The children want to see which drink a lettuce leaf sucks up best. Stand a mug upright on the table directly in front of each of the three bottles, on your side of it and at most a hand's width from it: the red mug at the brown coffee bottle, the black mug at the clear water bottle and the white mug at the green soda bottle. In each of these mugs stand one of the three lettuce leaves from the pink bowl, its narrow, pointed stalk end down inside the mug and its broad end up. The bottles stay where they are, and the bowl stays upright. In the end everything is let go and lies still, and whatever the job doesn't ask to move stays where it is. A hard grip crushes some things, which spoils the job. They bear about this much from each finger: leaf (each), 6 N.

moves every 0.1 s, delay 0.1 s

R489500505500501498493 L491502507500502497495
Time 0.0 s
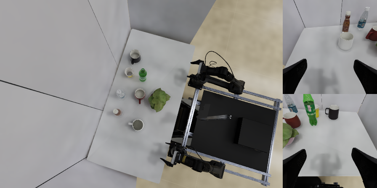C580 R585788345419553527528495596100 L535787202418551528536506593100

R478500510499501496493 L482504514500505493495
R466500516499501495495 L473505522500507490488
R460500520499502495500 L469506529500508490490
R459500521499502495500 L467506530500507490495
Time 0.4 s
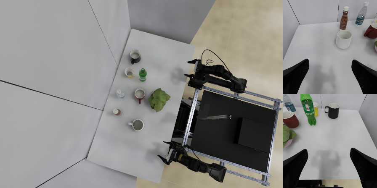C580 R577788348423558526529496596093 L528790207426560532542504591086

R459500522499502495491 L468505533500507491491
R459499522500502495491 L470504535500507491492
R458497522500502496495 L471502536501506492500
R457496522500501497500 L471501536500504493491
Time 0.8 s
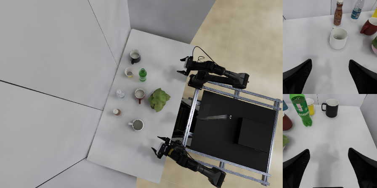C580 R564790355429566526531495595084 L519793217438569536550499587078

R457496523500501498500 L472502537500504493491
R458496523500502498500 L473503538500504493495
R458497523500502497490 L474504539499504493492
R458498523499502497490 L475504540499503493492
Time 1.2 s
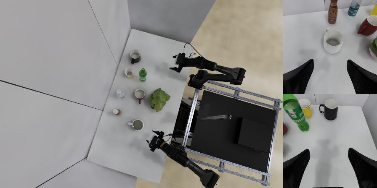C580 R551791361433570526531495595079 L511796228447576537554496584066

R458499524500502497495 L476504540500503494500
R458499524500502497500 L477505540499503494492
R459500525500502497500 L477506541499503494492
R460501525500502497500 L478507541499503494500
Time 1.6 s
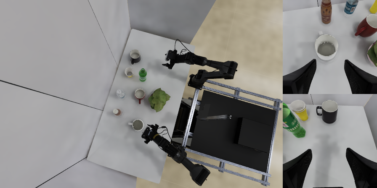C580 R538793367439575525532495595075 L504799240456582536556494582055

R460501525500502497490 L485503529500502496500
R459501526500502497490 L493501516
R460502526500502497495 L498499508
R462503526500502497500 L500499505
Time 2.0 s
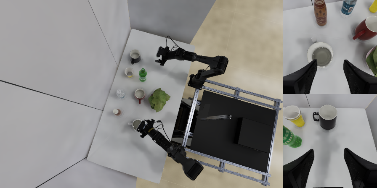C580 R524794374442577525533495594065 L500800246459584535558494582055

R463505525500502496500 L500499505
R464506525499502495500 L500499505
R464506525499502495490 L500499504
R464506525499502495490 L499499503
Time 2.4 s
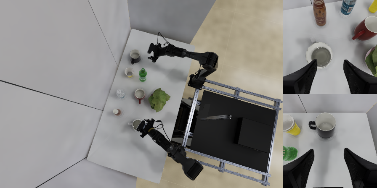C580 R511796381446580524534495594061 L500800247459584536558493581055

R467506524500502496495 L499499502
R477504518500502497500
R482503516500502497500
R484503515500502498500
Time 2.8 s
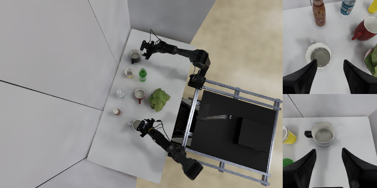C580 R501799386449583524534494594056 L500800247460584536558493581055

R485502515
R487502514500501498500
R490502512
R492501511
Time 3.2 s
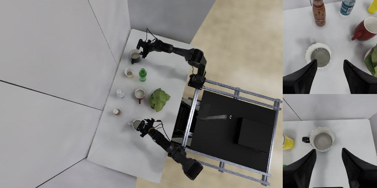C580 R496800389450583524535494594056 L500800247459584536558493581055

R494501510501502499500
R494500509
R494500509501501499500
R494500509
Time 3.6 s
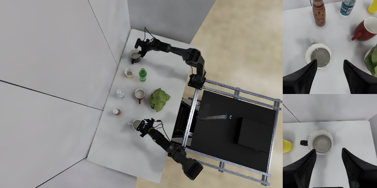C580 R493801391451584524535494593056 L500800247459584536558493581055

R496500507
R499499506
R501499505
R501498505
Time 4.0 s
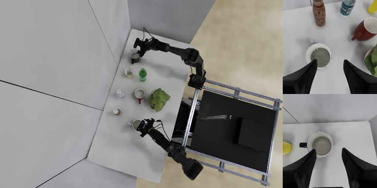C580 R492801391451584524535494593056 L500800247459584536558493581055

R501498505
R501498505
R501499504
R501500503
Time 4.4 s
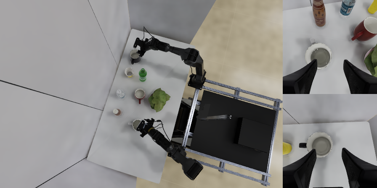C580 R492801392451584524536494593056 L500800247459584536558493581055

hold
hold
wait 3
R497507503500500499493 L497508503500500500493
R493515506500500499493 L494516506500500500493
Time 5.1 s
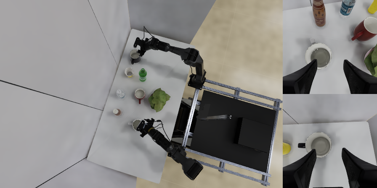C580 R492801393452584525536493593053 L499800248459584536558493581052

R491522509500500500486 L492524508500500500486
R490523509500500500489 L493528507500500500489
R489519509500500501494 L495526506499500500495
R490514506 L496521504
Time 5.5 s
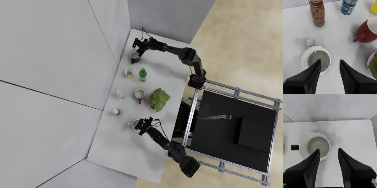C580 R490809395454586524536493593039 L497807251459583537557492582039

R491510504500500503494 L497518503499500500493
R492507503500500503494 L497515501499500500493
R492506502 L498514500
R493507502 L499513499
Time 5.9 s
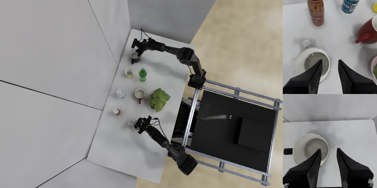C580 R489813397454585525536492593033 L495811253459583538557491582032

R493507501 L499513499
R493506502 L499513499
R494504502 L499511498
R495502501500501503467 L500509497498501500468
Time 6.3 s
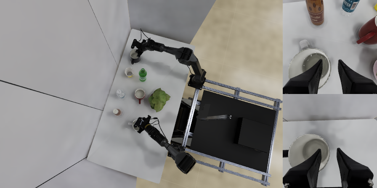C580 R488816397454586524536492593033 L494814254459583538557491582032

R495499500500501503467 L501506497498501500468
R496498500500501502482 L502505496498501500482
R497499499500500502495 L502504496498501500495
R497499499500500502495 L502505496498501500495
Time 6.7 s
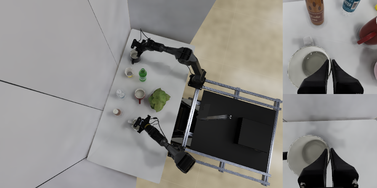C580 R487816397454585525536492593006 L494815254459583538556491582006

R497499499500500502495 L502505496498501500495
R497499499 L502504496
R497499499 L502504496
R497499499 L502504496
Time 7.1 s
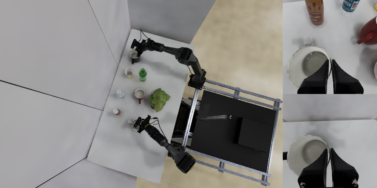C580 R487816397453585525536492593006 L494815254458583538557491582006

R498499499 L502504496
L501504497
L501504497
L501504496
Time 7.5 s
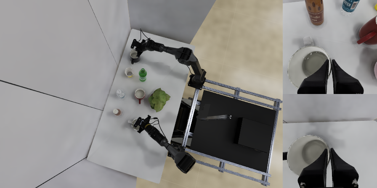C580 R487816398453584525536492593006 L494815254458583538557491582006

L501504497
L502504497
L502504497
R500491499 L502494497
R500481499 L502485497
R505470498 L505469503498502499495
R508459497 L505452509499503500495
R517458494 L506445522502505502495
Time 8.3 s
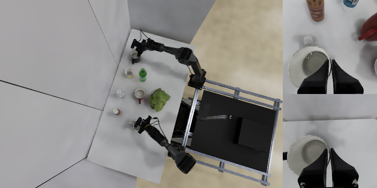C580 R489814397456586524535493593006 L497813252464587533557493582006

R524460491501500503495 L506442534505507505495
R531467489501500503495 L508444539506508506495
R525477493 L506455531506505505495
R527479494 L507459531505505504495
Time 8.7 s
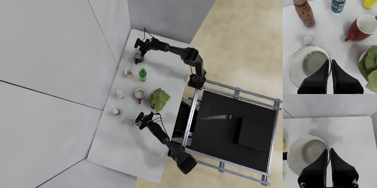C580 R497806392455586523535493593006 L501801261466587536564493577005

R531477494502500503495 L509461534505506504495
R537475491502500503495 L511458540505508504495
R528477494502500504495 L508462533506506504495
R514482499502500504495 L508462533506506504495
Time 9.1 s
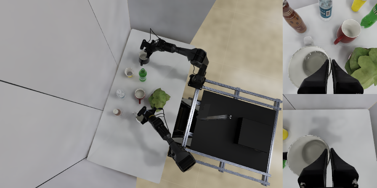C580 R508803388455586523534493594006 L505795271468587538569493572005

R503485503502501504495 L510461535506506504495
R500487504501501503495 L513458540506508504495
R500487504501501503495 L511461533506506504495
R500487504501501503495 L513463533506507503495
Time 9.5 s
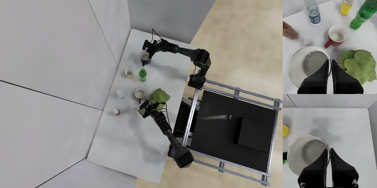C580 R509802388454586523534493594006 L509790281471587541574493567005

R500487504501501503495 L516465534506507503495
R499489504 L519463539506508503495
R499492502 L515466532506506503495
R499494502 L517467532506507503495
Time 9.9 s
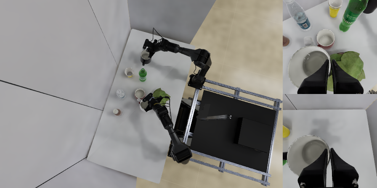C580 R509800389453585524535493594006 L514786291475587542579494561005

R499496501 L520469533506507503495
L525470537506508502495
L520471530507506502495
L521473530507506502495
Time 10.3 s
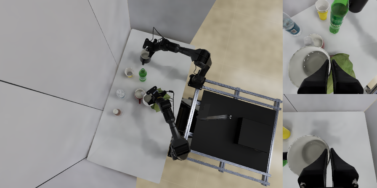C580 R509799389452584524535493593006 L521785300478587543584494554005

L522474533507507502495
L526474538507508502495
L521474530508506502495
L520475531508506502495
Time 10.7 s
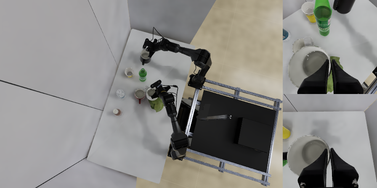C580 R509799389452585524535493594006 L528785310481587545587494548005

L520477533509506502495
L523477539509507502495
L520477531509506501495
L519480531509506501495
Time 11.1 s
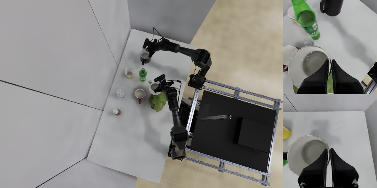C580 R509799389452585524535493594006 L534787321484587547590494543005

L518483532509507501495
L520486537510508501495
L516495535509509501495
L510501532508509501495
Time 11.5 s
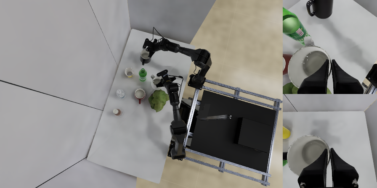C580 R509799389452585524535493594006 L538793330487587548593494537005

L504494525509507501495
L495494518509506501495
L486494512509504501495
L480499510509504501495
